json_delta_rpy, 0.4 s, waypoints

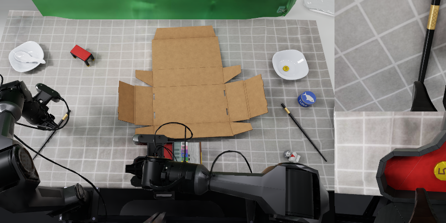R 95 58 123, 18 12 -98, 2 -99 -11, 34. L 235 419 61, -8 5 -100, -50 -87 0, 21. Camera 2 2 856, 34 2 -94, 2 -100 -2

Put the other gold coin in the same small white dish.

{"right": {"position": {"x": 9.6, "y": -8.2, "z": -49.5}, "rotation": {"roll": -6.0, "pitch": 0.2, "yaw": -0.9}, "grip": 0.35}, "left": {"position": {"x": -0.1, "y": 0.2, "z": -0.1}}}
